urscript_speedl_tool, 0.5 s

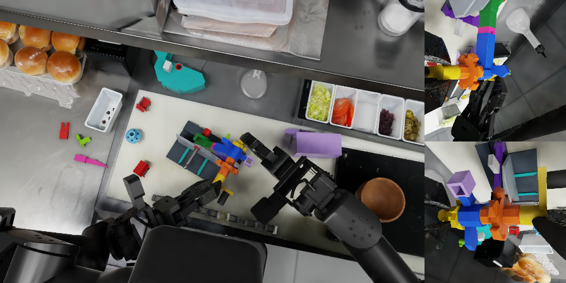R 88 879 222, -51 61 61, -55 -77 32, 19. L 10 882 107, 79 29 54, 49 -82 -29, 23. Camera 1110, 0 97 24, 100 0 0

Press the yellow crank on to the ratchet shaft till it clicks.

speedl(in_tool([0.001, -0.001, 0.000, 0.02, 0.00, 0.00]), a=5) # right
rq_move(174) # right
speedl(in_tool([0.001, -0.001, 0.000, 0.00, 0.00, 0.00]), a=5) # left
rq_move(162) # left
